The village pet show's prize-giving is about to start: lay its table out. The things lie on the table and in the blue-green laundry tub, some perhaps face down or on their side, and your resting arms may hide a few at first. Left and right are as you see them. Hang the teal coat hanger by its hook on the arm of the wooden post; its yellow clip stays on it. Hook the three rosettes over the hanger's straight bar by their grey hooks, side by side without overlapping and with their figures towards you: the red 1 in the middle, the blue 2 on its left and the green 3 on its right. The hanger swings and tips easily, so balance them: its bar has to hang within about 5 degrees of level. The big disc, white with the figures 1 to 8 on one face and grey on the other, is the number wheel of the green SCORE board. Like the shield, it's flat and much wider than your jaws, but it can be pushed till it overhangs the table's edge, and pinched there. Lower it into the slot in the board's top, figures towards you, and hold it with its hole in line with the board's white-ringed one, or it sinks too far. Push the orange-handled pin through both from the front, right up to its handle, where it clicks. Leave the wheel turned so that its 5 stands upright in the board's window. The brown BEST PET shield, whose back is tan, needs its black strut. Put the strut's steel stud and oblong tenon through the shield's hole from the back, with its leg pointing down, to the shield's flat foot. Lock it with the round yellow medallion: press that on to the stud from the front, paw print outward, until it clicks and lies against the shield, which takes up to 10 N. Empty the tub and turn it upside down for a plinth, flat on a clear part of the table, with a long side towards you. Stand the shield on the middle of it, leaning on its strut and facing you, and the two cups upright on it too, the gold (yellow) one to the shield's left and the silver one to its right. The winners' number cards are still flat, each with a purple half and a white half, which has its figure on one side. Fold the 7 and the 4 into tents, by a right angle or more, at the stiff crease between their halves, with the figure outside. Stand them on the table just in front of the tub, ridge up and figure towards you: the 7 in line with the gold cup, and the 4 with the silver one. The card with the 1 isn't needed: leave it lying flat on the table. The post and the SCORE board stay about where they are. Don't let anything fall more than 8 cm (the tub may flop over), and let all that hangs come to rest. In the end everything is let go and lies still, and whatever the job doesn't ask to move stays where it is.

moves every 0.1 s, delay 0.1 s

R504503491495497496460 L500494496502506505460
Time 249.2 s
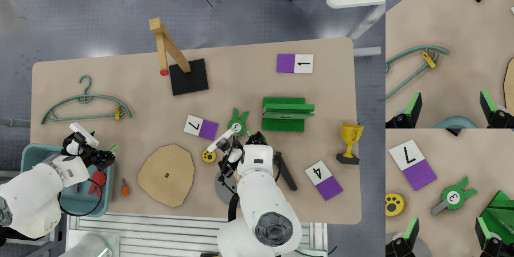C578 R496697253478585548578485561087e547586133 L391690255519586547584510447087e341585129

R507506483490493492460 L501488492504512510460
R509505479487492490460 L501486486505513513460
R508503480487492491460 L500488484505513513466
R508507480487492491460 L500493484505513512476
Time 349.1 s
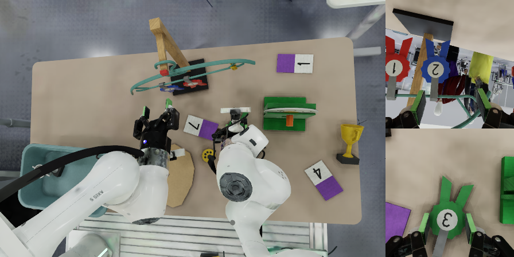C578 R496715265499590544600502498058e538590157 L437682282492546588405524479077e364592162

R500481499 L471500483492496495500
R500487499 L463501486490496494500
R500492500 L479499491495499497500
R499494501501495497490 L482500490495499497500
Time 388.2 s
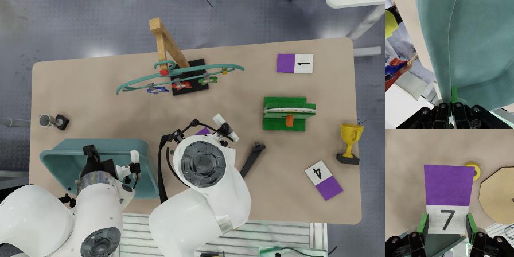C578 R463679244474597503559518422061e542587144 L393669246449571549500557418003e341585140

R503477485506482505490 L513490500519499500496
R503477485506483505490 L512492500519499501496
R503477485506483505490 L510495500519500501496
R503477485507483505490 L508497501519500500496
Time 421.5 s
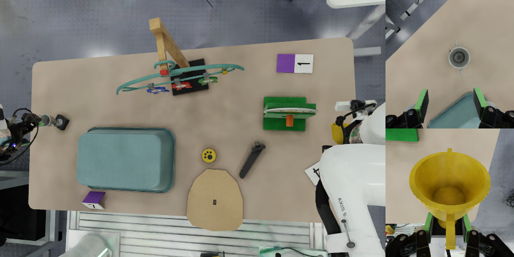C578 R564687239498596474600501496047e555587144 L333678261475596513561505579070e333586137

R474489498501494507490 L489512520506491501500
R464483498502493508490 L484518527507490502500
R477487498501495505490 L490514519504493502500
R478491499501495505490 L497504508501498501500
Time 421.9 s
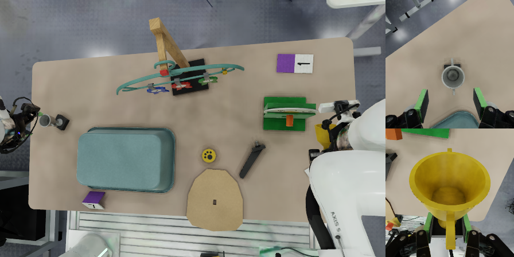C578 R553682238492597475599509504047e556587140 L328684269471594517551500586070e337586144

R472491498501494507490 L499497500
R463487498502493508490 L499498499
R476490498501495505490
R478493498502495506490
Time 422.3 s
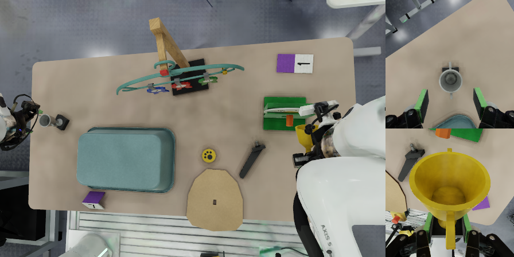C578 R543678238486596476598517513047e556587138 L328684270471594517550500586070e337586145

R472494499502494507490
R462490498503493508490
R475493499502495505490
R477495499502496506490
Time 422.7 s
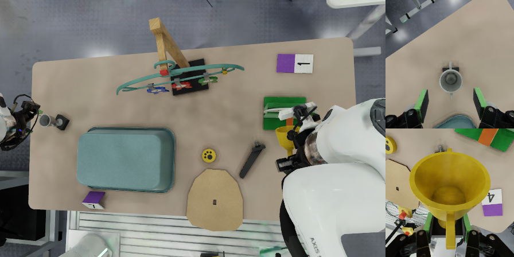C578 R531675237480595477594525522047e557587136 L328684270471594517550500586070e337586145

R472495499503494507490
R461493498504493508490
R474495499503495505490
R477496499502495505490
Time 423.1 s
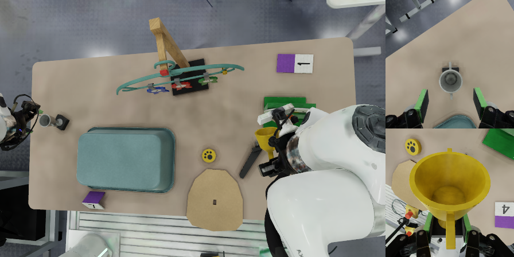C578 R518672236472594479589533532047e557587135 L328684270471594517550500586070e337586145

R472495499503494507490
R461493499504493508490
R474496499503496505490
R477497499503496505490
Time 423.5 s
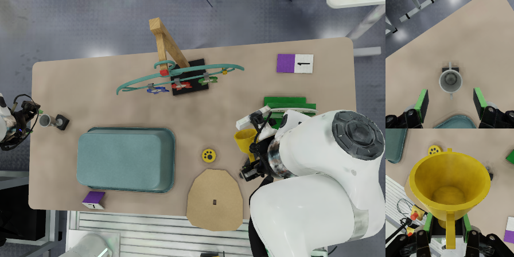C578 R508670235466592480583539541047e557587135 L328684270471594517550500586070e337586145

R471496499504494507490
R460495498505493508490
R474498499503496505490
R477498500503496505490
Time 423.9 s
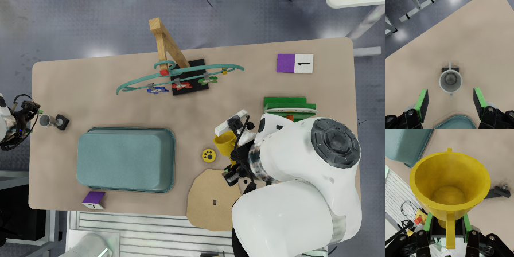C578 R494669234460590482575544550047e557587135 L328684270471594517550500586070e337586145

R471497500504494506490
R460496499506494507490
R473500499504496505490
R477500500504496505490
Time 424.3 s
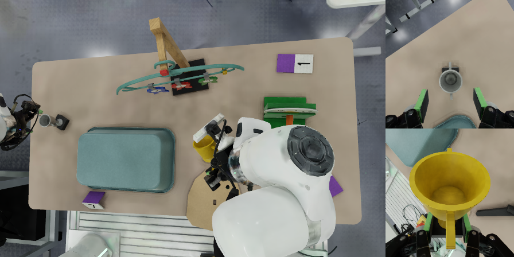C578 R482668233454587484567546559047e556586135 L328684270471594517550500586070e337586145

R472498500504494506490
R460497499506494507490
R472500500504496505490
R476499501504496505490
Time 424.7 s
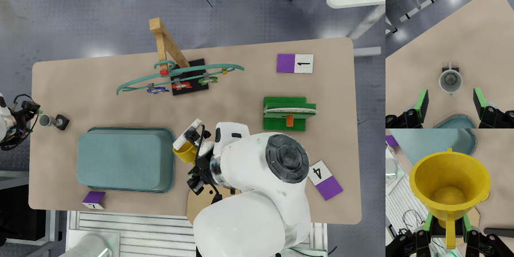C578 R470667233448584486558547567047e555586136 L328684270471594517550500586070e337586145

R471498500505495506490
R460499499506494507490
R472501500504496505490
R476501501504496505490
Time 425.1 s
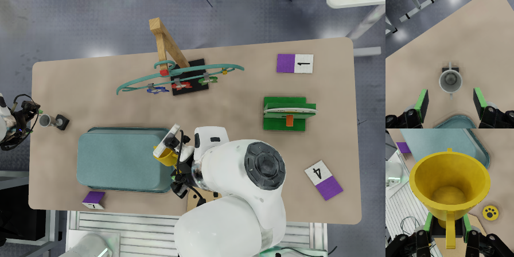C578 R458667232443581488549546574047e552586138 L328684270471594517550500586070e337586145

R471498501506495506490
R460500499507495507490
R472502501504497504490
R476501502504497505490
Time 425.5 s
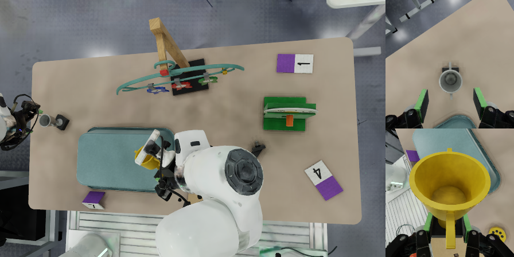C578 R446667231437577490540543581047e549586140 L328684270471594517550500586070e337586145

R471498500506495506490
R460501498508494507490
R472503500505497504490
R475501502505497505490
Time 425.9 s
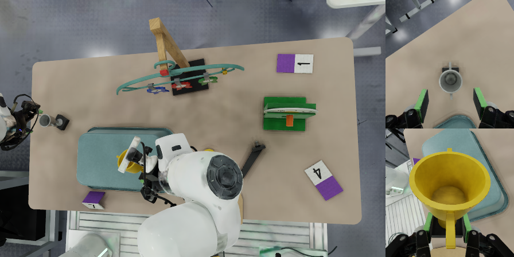C578 R434668230432573492532539587047e545586143 L328684270471594517550500586070e337586145

R471499501506495506490
R460502499507495507490
R471505501505497504490
R475503502506498504490
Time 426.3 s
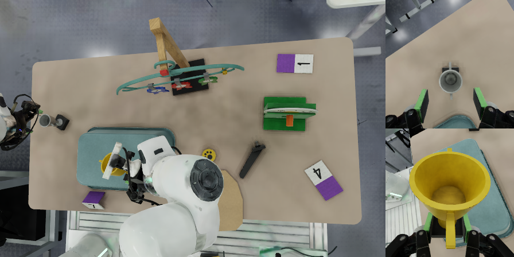C578 R422668229428569494523533591047e539587146 L328684270471594517550500586070e337586145

R471500500507496506490
R460503499508496507490
R471506501505497504490
R475503502506498504490
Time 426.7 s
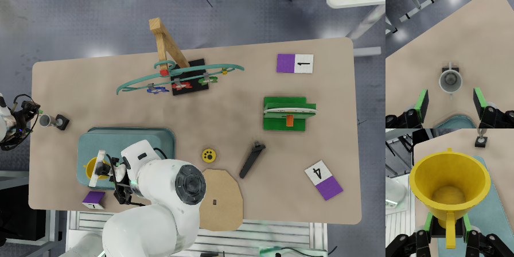C578 R410670229423564496516525595047e532589149 L328684270471594517550500586070e337586145

R471500500507496506490
R461506498509496507490
R472508501506498504490
R475505502506499504490
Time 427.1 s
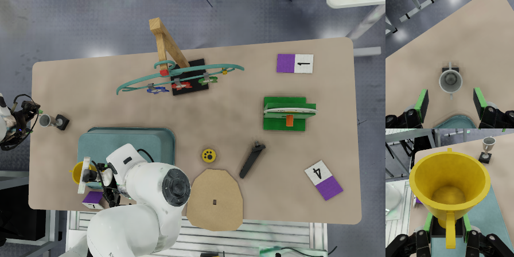C578 R399672228419559498509516598047e525591151 L328684270471594517550500586070e337586145

R471502500507497505490
R461508499509496506490
R472510501506498504490
R476507502504499504490
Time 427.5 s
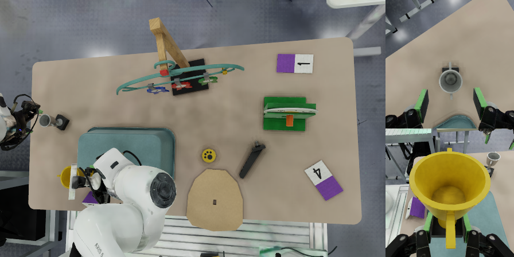C578 R387675227416554500504506600047e517594154 L328684270471594517550500586070e337586145

R473506501504499503490
R464512499504499503490
R472513501503500502490
R482509501
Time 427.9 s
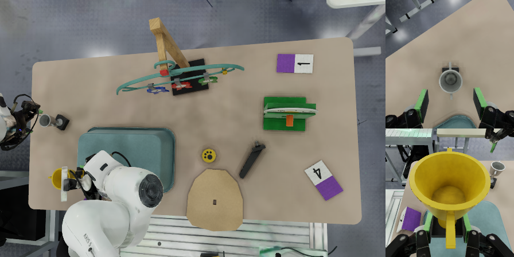C578 R376679226414551501502501600047e510599157 L328684270471594517550500586070e337586145

R487507502
R485510500
R486511501
R490506501
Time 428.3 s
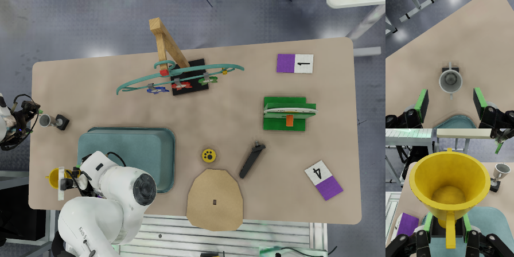C578 R371683226413550502502501600047e505602159 L328684270471594517550500586070e337586145

R492504501
R492504501
R492505501
R492505501
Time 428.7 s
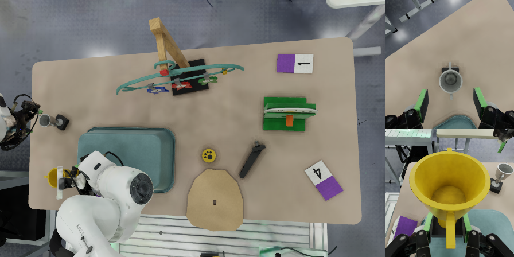C578 R368685226413550502502500600047e502604160 L328684270471594517550500586070e337586145

R493504500
R495503500
R497501501
R498500501
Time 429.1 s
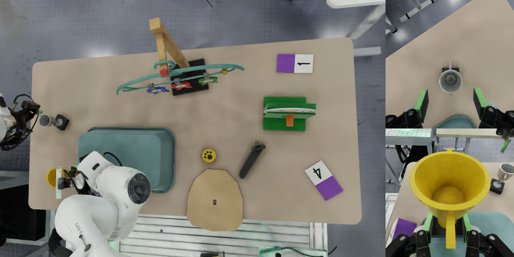C578 R366687226413550502502500600047e501606161 L328684270471594517550500586070e337586145

R498500501
hold
hold
hold
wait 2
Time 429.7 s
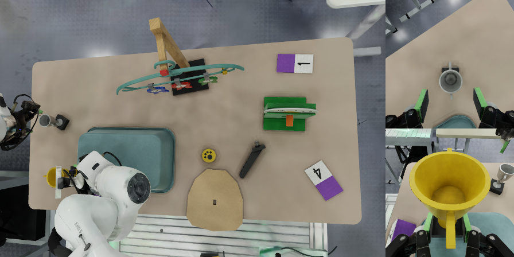C578 R366687226413550502502500600047e500606161 L328684270471594517550500586070e338586146

hold
R502506500 L498512501
R503511500 L497522501
R504513500 L497526502
R502507500 L499514502
R501503499 L499508502
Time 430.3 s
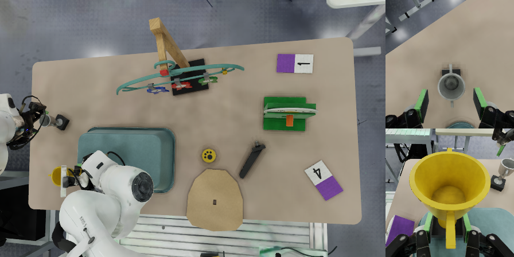C578 R367690226413550502503500600047e500607162 L327691271471594516550501586070e339586149

R501504499 L498510501
R501505499 L498513501
R501504500 L498510501
R500502499 L499506501
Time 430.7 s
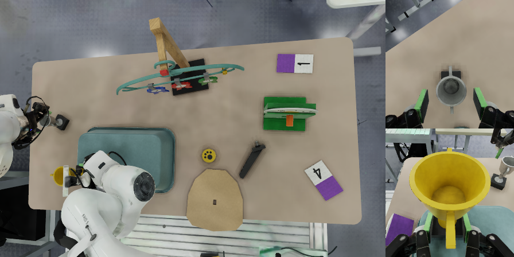C578 R367692226413550502503500600047e499607162 L326695271471594516550501586070e340586151

R500502500 L499505501
L499506501
L499507501
L499507500
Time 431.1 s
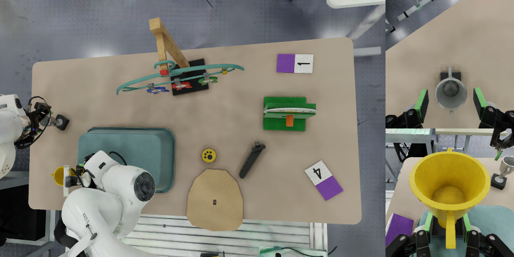C578 R367692226413550502503500600047e499607162 L326698271471594517550501586070e340587152

L499505500
hold
hold
hold
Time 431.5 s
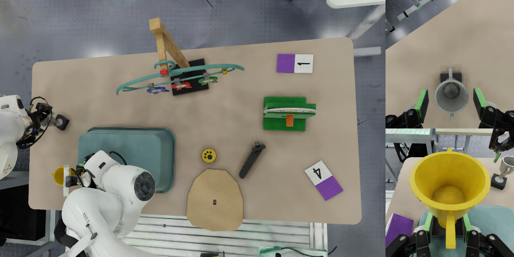C578 R367692226413549502502500600047e499607162 L326699271471594517550500586070e341587153

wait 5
R500501499500500499522 L500499500500500500460
R500501499500500499522 L500499500500500500460
R500501499500500499522 L500500500500500500460
R500498500501500500515 L500500500500500500460
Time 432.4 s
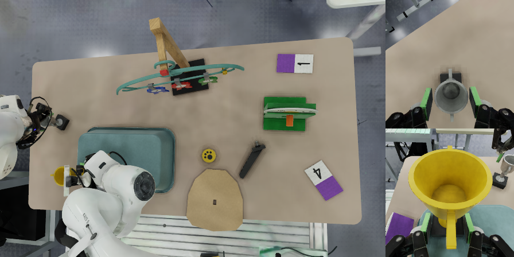C578 R367693226414550502502501600058e499608162 L326699271471594517550500586054e341587153

R500496501501500501506 L500500500500500500460
R501497500 L500500500500500500460
R501500500 L500500500500500500460
hold
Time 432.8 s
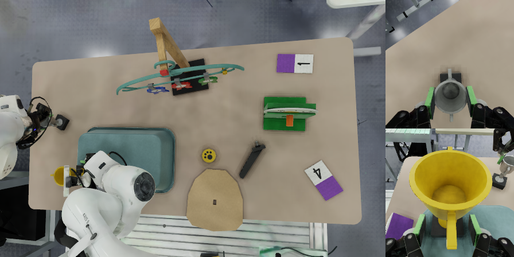C578 R367693226413550502502500600069e499607162 L326699271471594517550500586049e341587153

hold
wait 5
R505488500
R511477499
R515470499 L500490500
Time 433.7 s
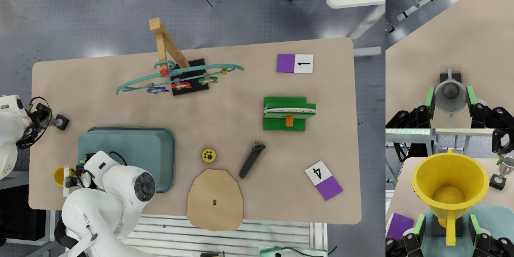C578 R368690226413549502502500600069e501606161 L326699271471594517550500586049e340587153

R515473498 L500480500
R523490499497501496500 L500475500
R533501499495502494500 L500480500
R539507498495503493500 L501486500
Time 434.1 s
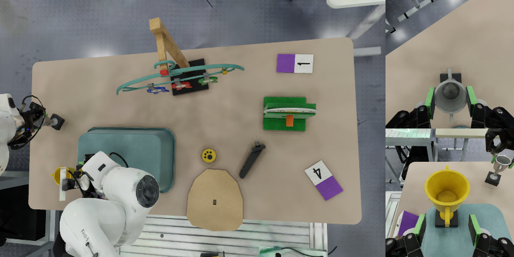C578 R376681226414551502504502600069e508600158 L325692271471594517550500586049e339586150

R524503499497502496500 L501490501
R522503499498502496500 L508481497500498500490
R527505500496502495500 L515473493500496500490
R538505499495503494500 L520466491500496500490
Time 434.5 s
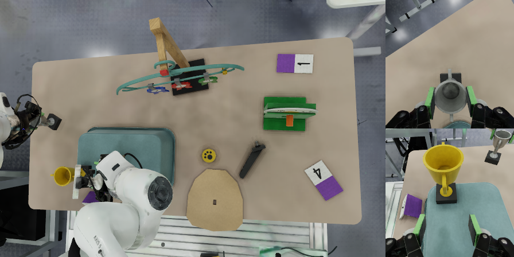C578 R387684226418557502508507599069e515596156 L327686271470594517549500587049e338586147

R526500498497501497500 L512476494
R523503498498502496500 L514484493499497500490
R527506500497503495500 L522484491499495499490
R537505500496503494500 L530476488500495499490
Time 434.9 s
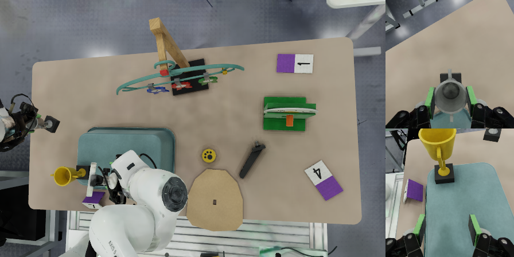C578 R397684226421561502510511599069e520593153 L332678268470594515545500589049e337586143

R526500499497502496500 L519482491
R524503499497502495500 L518489490500497500490
R527505500497503495500 L525490489499496500490
R537504500496503494500 L534484485499496500490
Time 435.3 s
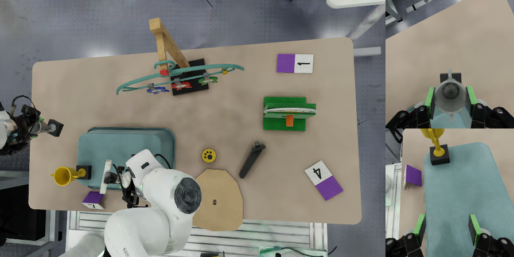C578 R411686226426567502516515598069e527590150 L343671263470594513539500592049e336585139

R526500499497502496500 L522487490500497500490
R523502499497502496500 L520491490500497500490
R527505500497504495500 L526493488500496499490
R538505501497504494500 L536489483500495500490
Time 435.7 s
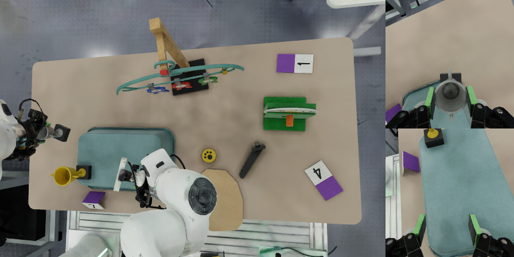C578 R423688226430572502521518596069e534588147 L354667259469594512534500594049e337585138

R526500499498502496500 L523491489500497500490
R523502499498502496500 L520494490499497500490
R527505500497504494500 L526495488499496499490
R537504500497504494500 L536492484499496500490
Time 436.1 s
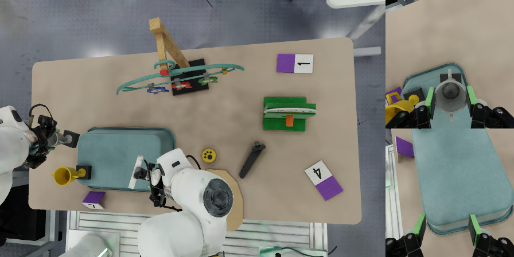C578 R434689226435576502526520594069e540587144 L364664253469594510529500596049e338585137

R526500499498502496500 L526494490
R524502500498503496500 L521497492500497500490
R527505501497504494500 L526498489500495499490
R537504500497504494500 L536496484500495500490
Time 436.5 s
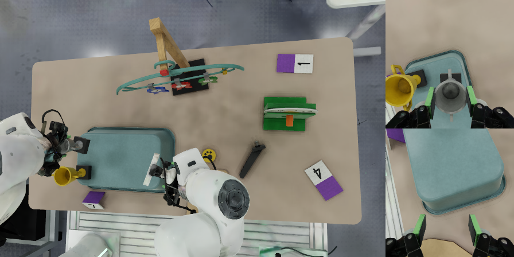C578 R446691226440580502532522592069e545586140 L375662249468594508524500597049e340585138

R526500499498503496500 L526496489499497500490
R524501500498503496500 L522498491499497500490
R527504500498504495500 L527499488499496499490
R537504501497504494500 L536498484500496500490
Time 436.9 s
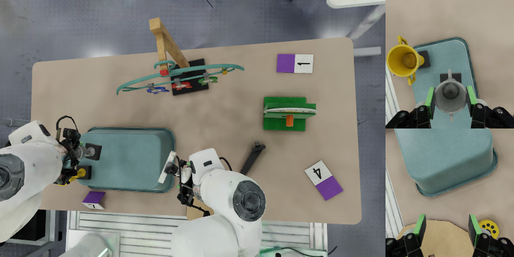C578 R458692226446584502538523589069e550586137 L386662244468595506519500598049e342585139

R526501499498503496500 L526498490500497501490
R523502500498503496500 L522500491499497500490
R528504501498504495500 L527501488499496500490
R538504501498504493500 L537502484500496500490
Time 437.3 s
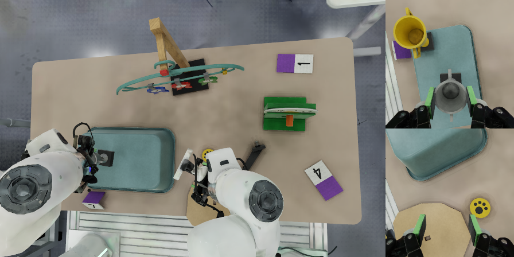C578 R470693226451587501544524586069e553586133 L397662239468594504514500599049e346585141

R526500500499503496500 L526500489500497500490
R522501500499503496500 L522502491499496500490
R528504501498504495500 L525503488499496500490
R538504501498505493500 L537506484499496500490
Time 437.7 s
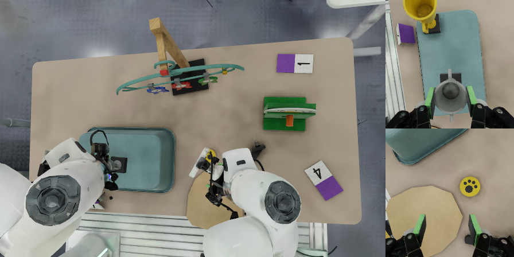C578 R480694226456590501549523584069e555587129 L406662235467594503509500600049e349586143

R526500500499503496500 L527505489500497500490
R523502500499503496500 L520507492499497500490
R529504501498505495500 L523511489499496500490
R539504502498505493500 L533517485499495500490
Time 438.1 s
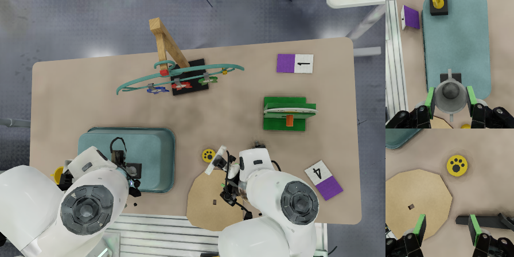C578 R491696226462592501555522581069e557587125 L417665230467594501504500600049e354586146

R525500500499503496500 L524512491
R523501500499503496500 L509507498
R529504501499505495500 L499505501
R540504501499506493500 L500510500
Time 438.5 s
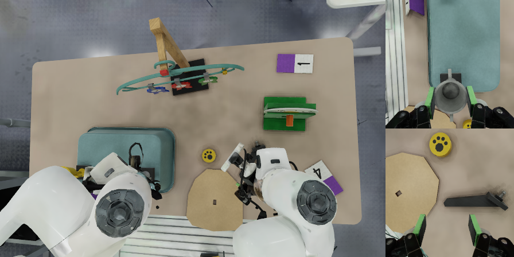C578 R505697226469595500562520576069e558588122 L426671226466594499499500600049e358588150

R525501500500503496500 L501508499
R523501500499503496500 L502507500
R529503501499504495500 L502507500
R540504502499505493500 L502511500
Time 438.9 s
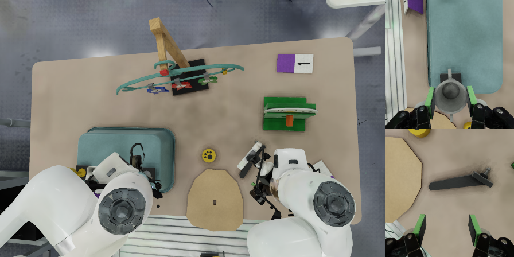C578 R517699226475597501567517572069e557588119 L426674226466594500500500600049e358588150

R524502501500503496500 L501508500
R522502500500503496500 L501503500
R529502501499505495500
R540503501499506493500
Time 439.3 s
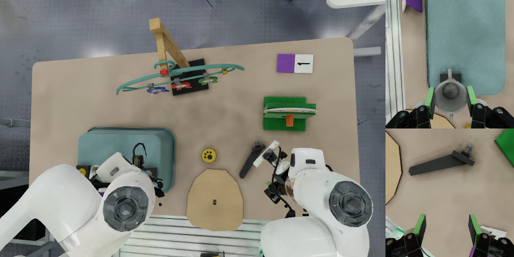C578 R529700226481598501572513568069e557588118 L426676226466594499500501600049e359588150

R525501501500503495500
R522502502500503495500
R529503501500505495500
R538504501500505494500
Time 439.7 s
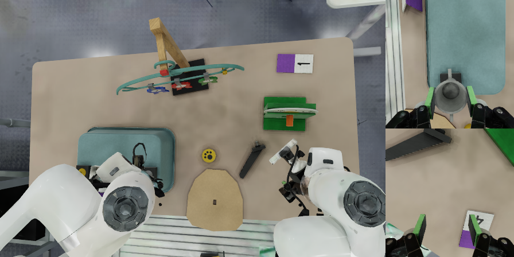C578 R538701226487599501576509564069e556588117 L426676226467594499500501600049e359588150

R526502501500503496500
R518502502500502496500
R518502503500503496500
R520502503500503497500
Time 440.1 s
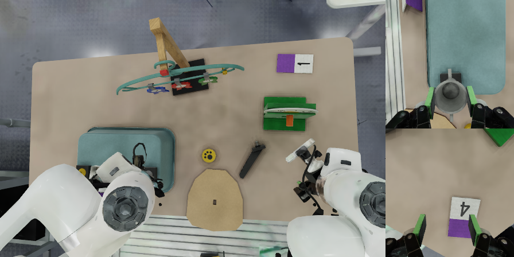C578 R551703226494600501580505559069e554588117 L426676226467594499500501600049e359588150

R515501503500502498500
R512501503500501498500
R510500503500501497500
R510500503
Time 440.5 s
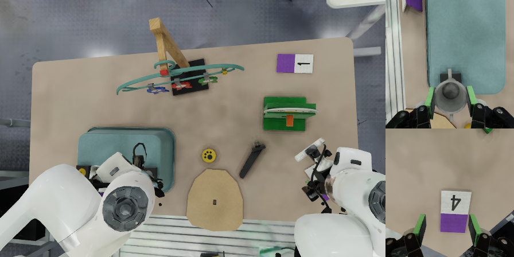C578 R557703226496600500582503557069e554588118 L426676226467594499500501600049e359588150

R509500503501502498500
R509501503
R509501503500501498500
R506501502
